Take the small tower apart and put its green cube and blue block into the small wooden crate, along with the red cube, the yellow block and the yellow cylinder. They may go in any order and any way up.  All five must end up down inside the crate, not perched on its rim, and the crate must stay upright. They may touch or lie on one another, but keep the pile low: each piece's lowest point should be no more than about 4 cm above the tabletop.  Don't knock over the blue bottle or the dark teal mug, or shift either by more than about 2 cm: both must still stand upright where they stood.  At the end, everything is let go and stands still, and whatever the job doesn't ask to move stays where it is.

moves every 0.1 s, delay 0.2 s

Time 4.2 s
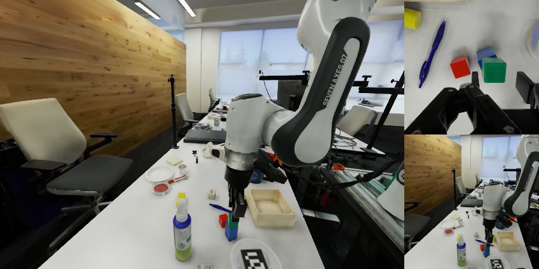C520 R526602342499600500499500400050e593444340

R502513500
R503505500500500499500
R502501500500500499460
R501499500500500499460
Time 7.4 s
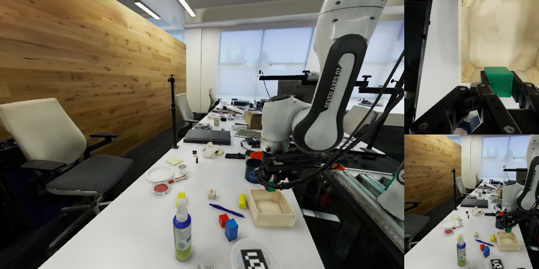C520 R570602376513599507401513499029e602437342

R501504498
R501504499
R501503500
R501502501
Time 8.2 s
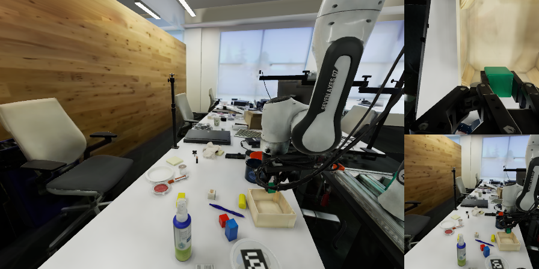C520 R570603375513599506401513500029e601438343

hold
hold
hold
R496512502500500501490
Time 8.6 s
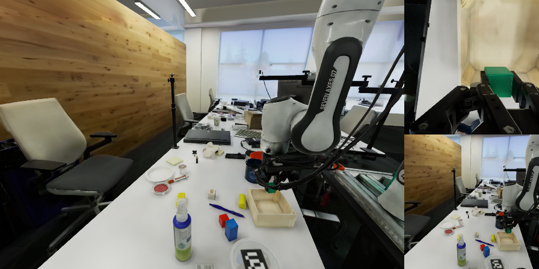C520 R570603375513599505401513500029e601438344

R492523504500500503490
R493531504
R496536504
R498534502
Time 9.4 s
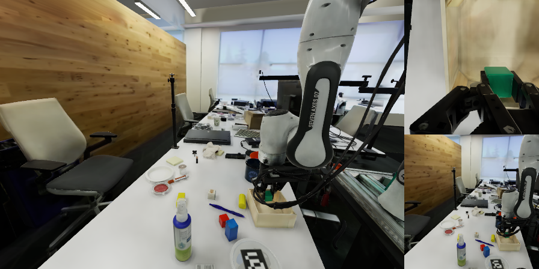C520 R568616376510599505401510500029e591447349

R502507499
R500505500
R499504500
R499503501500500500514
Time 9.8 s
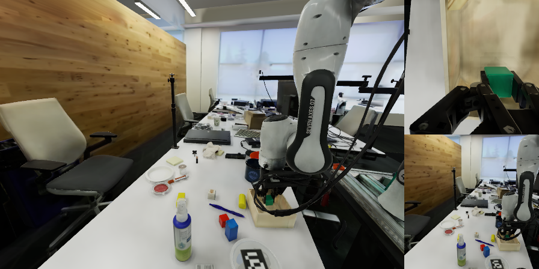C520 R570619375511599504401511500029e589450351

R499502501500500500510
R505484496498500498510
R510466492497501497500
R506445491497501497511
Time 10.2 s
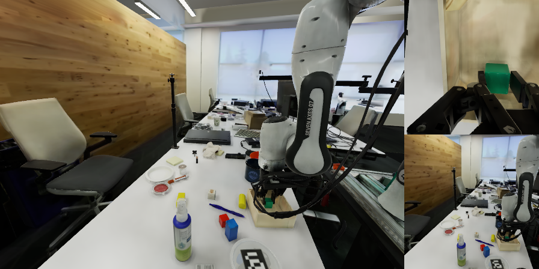C520 R569619375511599504401511500039e590449350

R502427491497501498511
R472423494498500500508
R445426495498500502500
R432449496498500500500
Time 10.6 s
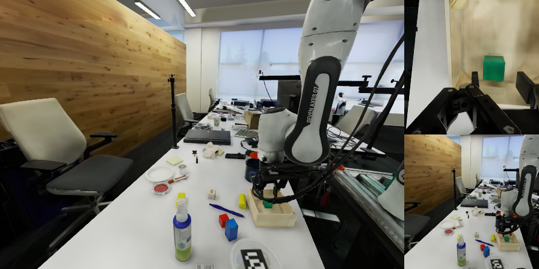C520 R567607375512599503401512500050e596442347

R428471498498502498500
R423487502499502498500
R417496503499503498500
R410504503499503499500
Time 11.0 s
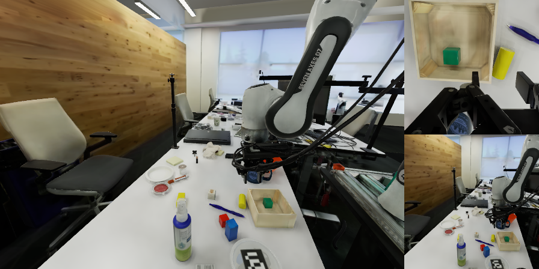C520 R545593375508600500400508499049e602437343

R405508503499504500500
R403513503499504500500
R403517504499504499500
R405525505499503499500
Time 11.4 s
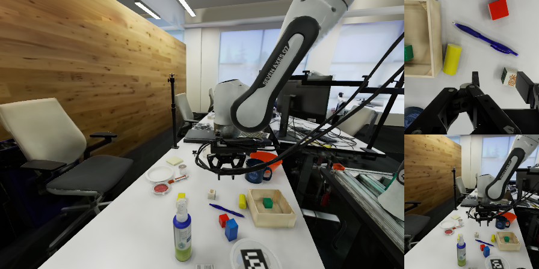C520 R518592375505600499400505500049e592446343

R407532505499503499500
R423538507501503501500
R437541509502503503500
R459535508502503502500
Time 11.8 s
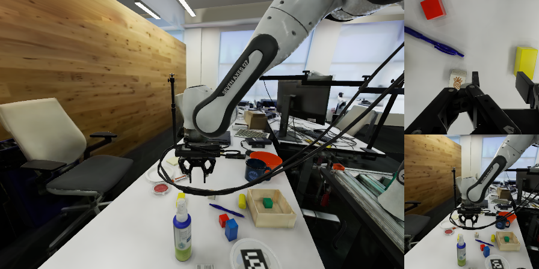C520 R492599376502600498400502501049e580460345

R474526506
R482515504
R486507502
R489502501
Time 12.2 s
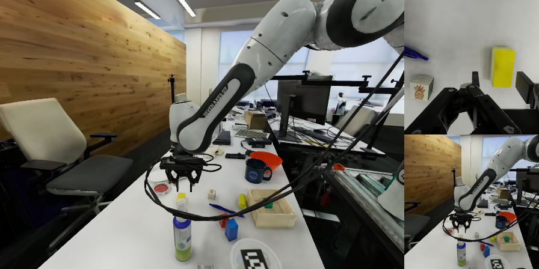C520 R484610378501600500400501501049e573473346

R492499500
R494498499
R495497499
R496497499
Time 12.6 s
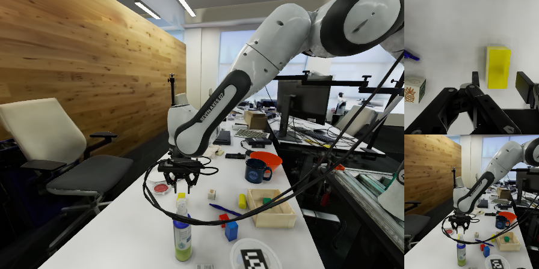C520 R482611379500600500400500501049e572476346

R496497498
R496498498
R497499499
hold
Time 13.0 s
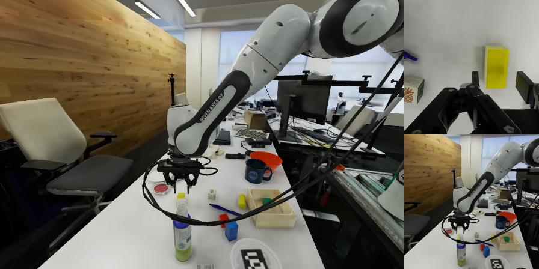C520 R481611379500600500400500502049e572476346

R500501500
hold
hold
hold
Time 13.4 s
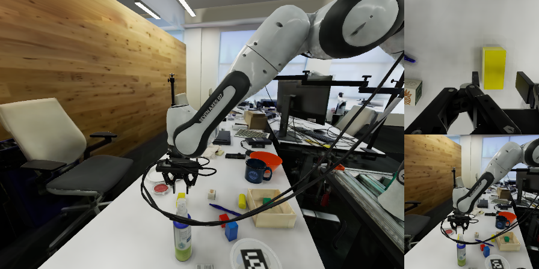C520 R481612378499600500400499503049e572477346

hold
hold
hold
R502499499
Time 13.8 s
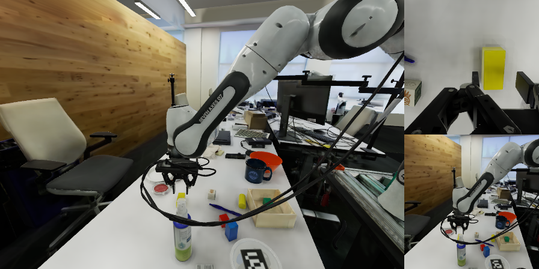C520 R480612378499600500400499503049e572477346

hold
hold
hold
hold
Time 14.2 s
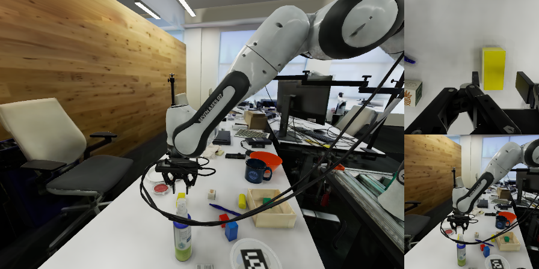C520 R481612378500600499400500504049e572477346

hold
R501499502
R501499502
hold
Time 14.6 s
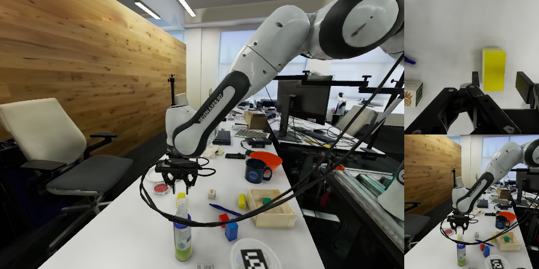C520 R481612378500600500400500503049e572477346

hold
hold
hold
hold
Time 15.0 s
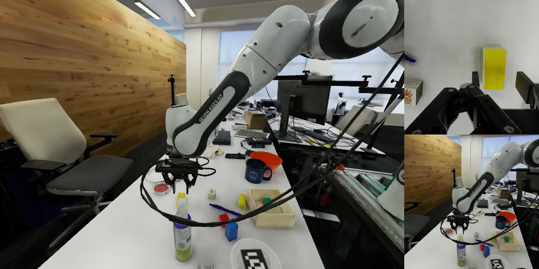C520 R481612378500600500400500503049e572478346

R497511500500499501500
R494522500
R493529500500498501500
R492532500
R492529500
R492524500
R492515500
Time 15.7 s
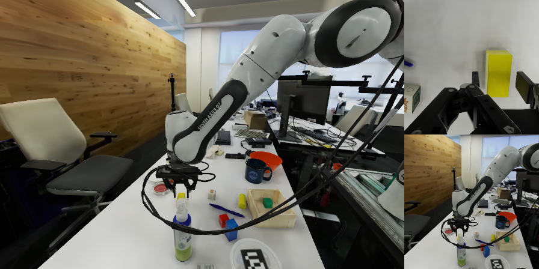C520 R482619378502600500400502503049e570482346

R492507499
R492503500499499503460
R493503500499499503460
R493503499499499503460
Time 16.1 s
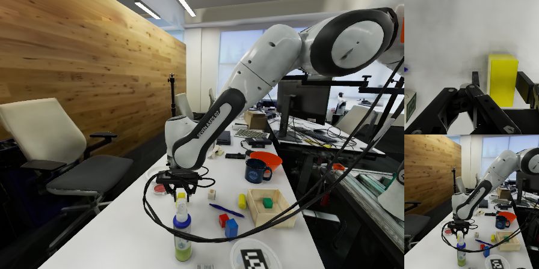C520 R481621378503600501400503502047e570485346

R495504499499499502463
R499486498499499501471
R504467496498500500471
R514445494498500499471
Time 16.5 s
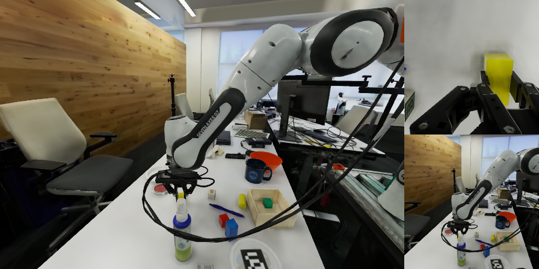C520 R481621378502600501400502502029e570483346

R527427491497500498490
R547420489
R563421487499499498490
R583433482500499497490
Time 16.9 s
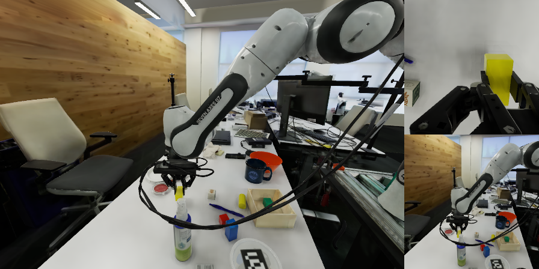C520 R481607378501600500400501503029e574474345

R598446477499499496490
R607459474499499496490
R610468474499499496490
R610476474499498497490
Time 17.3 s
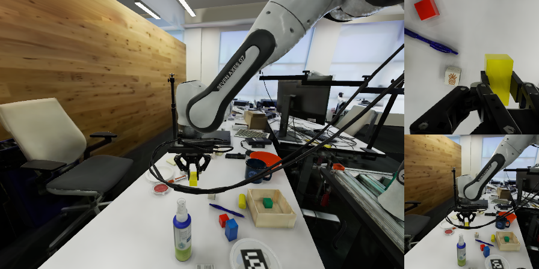C520 R501590375506600499400506504029e585453342

R609481474499499497490
R607486474499499498490
R606490474500500498490
R604496474500500499490
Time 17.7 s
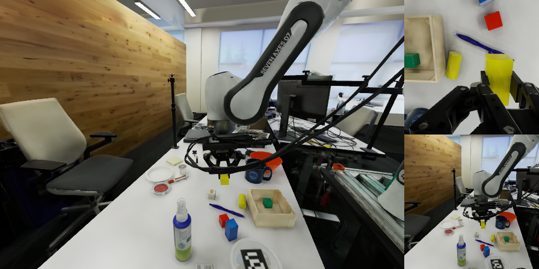C520 R529586369513599498401513502029e599439340

R603501474500500499490
R601514475499500498490
R600525476499500497490
R566531485500500500490
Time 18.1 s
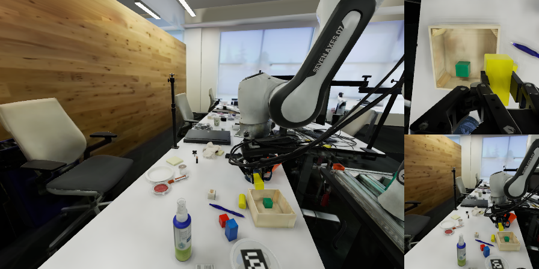C520 R558588364519598499402519502029e610432339

R533533495502500503490
R506527501502500504490
R494524504501500503490
R493520503
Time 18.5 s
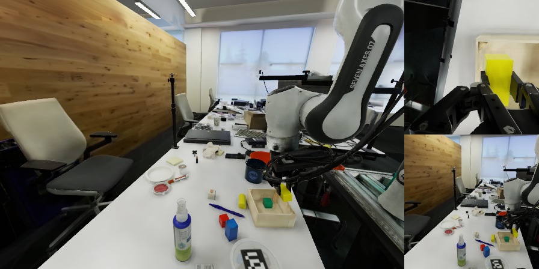C520 R574597361520598500402520502029e611431339

R493516504
R495512504
R496509504
R497507503
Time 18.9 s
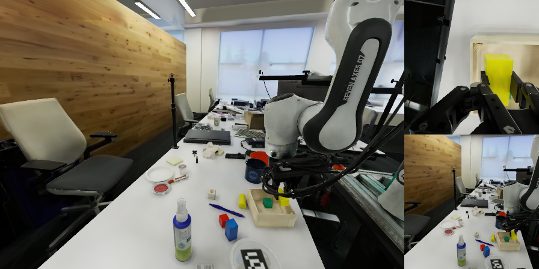C520 R572601361520598500402520502029e606434339

R498505502
R499504501
R499504501
R499505501
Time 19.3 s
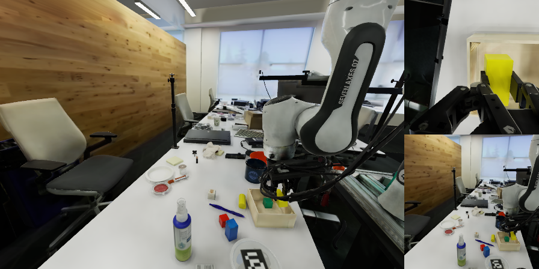C520 R572602361520598500402520502029e604435339

R500505502
R501504501
R500503501
hold
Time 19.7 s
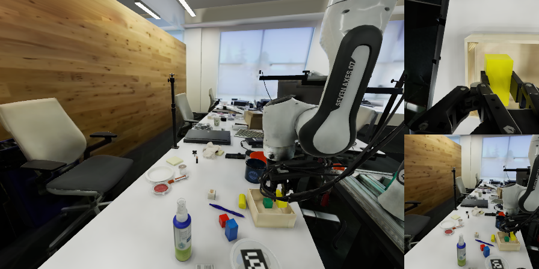C520 R572603362519598500402519502029e603436340

hold
hold
hold
hold
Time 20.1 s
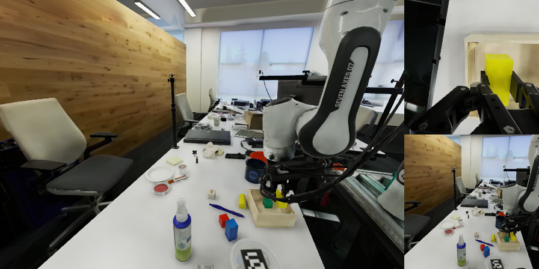C520 R571603362519598500402519502029e603436340

hold
hold
hold
R500505499500500501490
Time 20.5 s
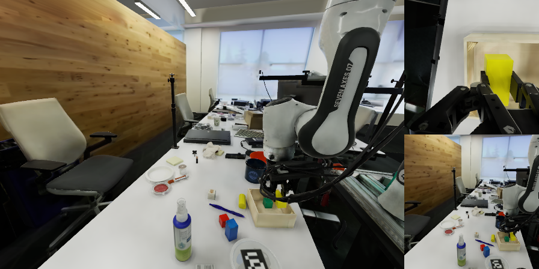C520 R571603362518598500402518502029e602436340

R500510499500500502490
R500512500
R502512500500499502490
R502509500
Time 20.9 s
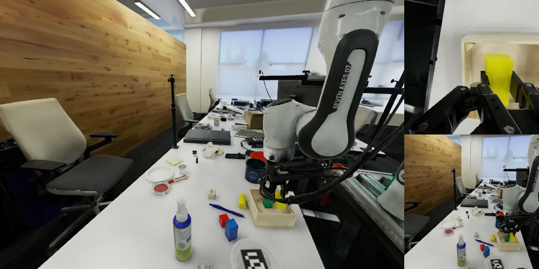C520 R571605362517599499401517502029e601437341

R501505500
R501502500
hold
R499507500499500502490
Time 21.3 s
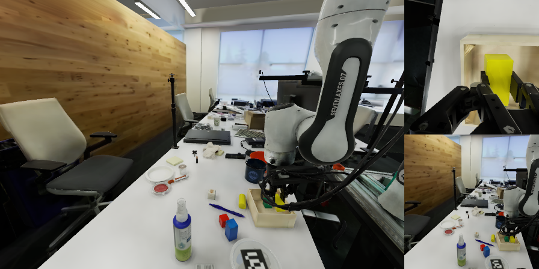C520 R571608362516599500401516501029e599439342

R499515500499500503490
R500522500
R502526501
R501525500
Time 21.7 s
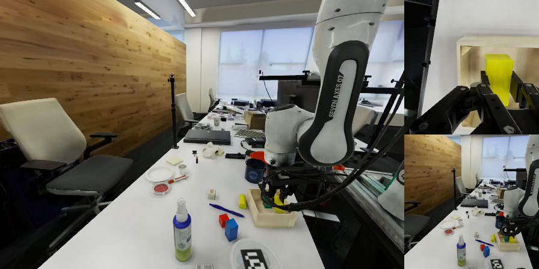C520 R571610361513599499401513501029e597441344

R499523500
R498519500
R497515501
R498510501
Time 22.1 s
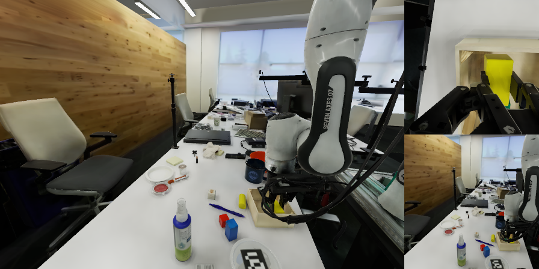C520 R571616361513599499401513501029e592446347

R498507501
R498504501
R499503501
R499502501500499501514
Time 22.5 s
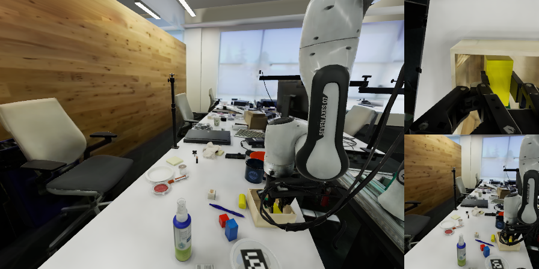C520 R571619361513599499401513501029e590449348

R499502501500499500510
R505487497499500499510
R511472494498500497500
R511455492497500497511
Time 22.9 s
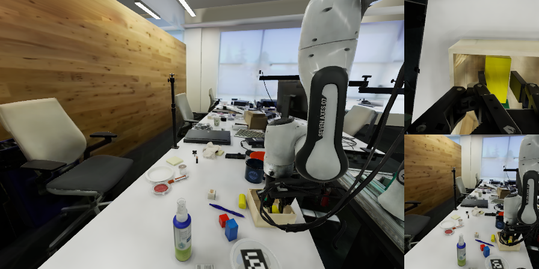C520 R571619361513599499401513501039e590448348

R511440491497499497511
R483433492499495501509
R456433492500492504500
R443453487500487504500
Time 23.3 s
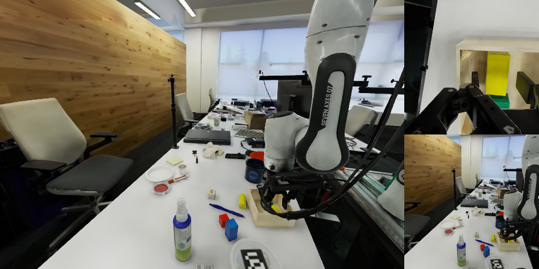C520 R570609361514599497401514500050e597442345

R441475485499484502500
R436492486500483502500
R429501488500482503500
R426512490501483503500
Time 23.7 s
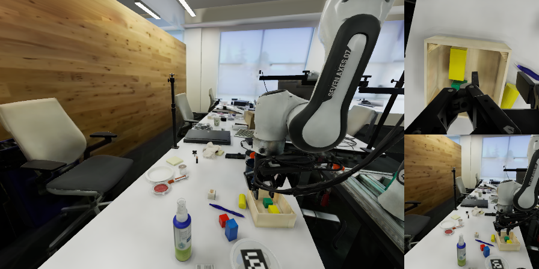C520 R551597357506600498401506487050e603436340

R426520491501485502500
R443528495501489501500
R458534498502492501500
R476532501502495500500
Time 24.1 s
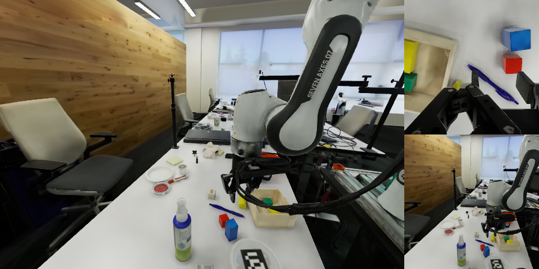C520 R530599354500600499404499473050e596442340

R485527502502497500500
R490519502
R492513501
R494507501
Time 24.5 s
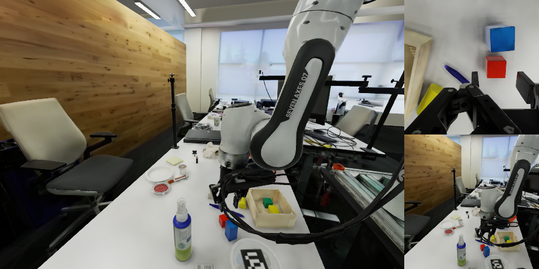C520 R524608354500600499404499471050e588449340

R495504500
R496502500
R497501500
R497501500
